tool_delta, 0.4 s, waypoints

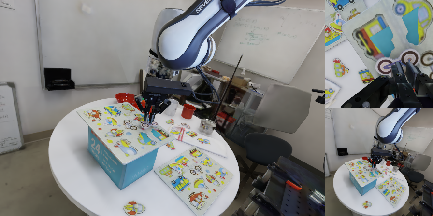R 18 281 488, 1 100 0, -96 1 -28, 12. Camera 485, 10 42 90, 97 -24 0

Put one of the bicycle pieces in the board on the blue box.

R501505481499500466489
